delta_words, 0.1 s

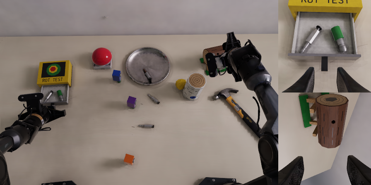R 328 670 458, 24 79 56, -22 -52 83, 55. L -358 813 315, -5 76 64, 100 0 8, 29. Camera 876, 0 90 43, 100 0 0

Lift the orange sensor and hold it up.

R left 35 up 6 near 13 tipaway 4 ccw 2 tipleft 5 close 1 L right 0 open 1
